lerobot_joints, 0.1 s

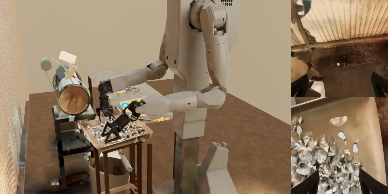R joints -10 -13 22 79 61 -21 79, 527 -125 152, 2 19 -98, 100 -8 1, 57. L joints -6 8 0 -95 0 38 0, 596 280 243, 78 7 -62, -2 -99 -13, 89. Torso joints -40. Base. Camera 798 1555 922, -29 -89 -34, -95 31 0
{"right_j1.pos": -10.2, "right_j2.pos": -13.3, "right_j3.pos": 21.6, "right_j4.pos": 79.0, "right_j5.pos": 60.5, "right_j6.pos": -20.7, "right_j7.pos": 78.7, "right_grip.pos": 63, "left_j1.pos": -5.8, "left_j2.pos": 7.7, "left_j3.pos": -0.3, "left_j4.pos": -94.8, "left_j5.pos": -0.2, "left_j6.pos": 37.6, "left_j7.pos": 0.0, "left_grip.pos": 99, "t1.pos": -40.0, "forward.pos": 0.0, "left.pos": 0.0, "turn_left.pos": 0.0}

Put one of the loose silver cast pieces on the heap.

{"right_j1.pos": -13.4, "right_j2.pos": -13.9, "right_j3.pos": 26.7, "right_j4.pos": 74.7, "right_j5.pos": 60.5, "right_j6.pos": -10.1, "right_j7.pos": 78.7, "right_grip.pos": 49, "left_j1.pos": -5.8, "left_j2.pos": 7.7, "left_j3.pos": -0.3, "left_j4.pos": -94.8, "left_j5.pos": -0.2, "left_j6.pos": 37.6, "left_j7.pos": 0.0, "left_grip.pos": 99, "t1.pos": -40.0, "forward.pos": 0.0, "left.pos": 0.0, "turn_left.pos": 0.0}
